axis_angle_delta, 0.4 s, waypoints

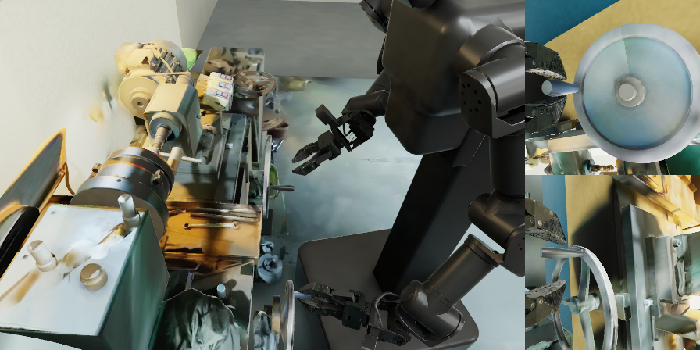R 236 -167 12, 74 -12 -66, -24 -97 -9, 53. L 307 223 -95, 84 -53 -11, -4 -26 96, 24. Camera 516 666 790, -15 -71 -68, -98 19 2

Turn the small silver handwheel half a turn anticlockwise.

right position: 0.0 0.0 0.0; rotation: -0.84 0.54 -0.07 0.4; gripper: 5.3
left position: 0.4 1.3 7.0; rotation: -0.93 0.17 0.33 26.7; gripper: 1.3
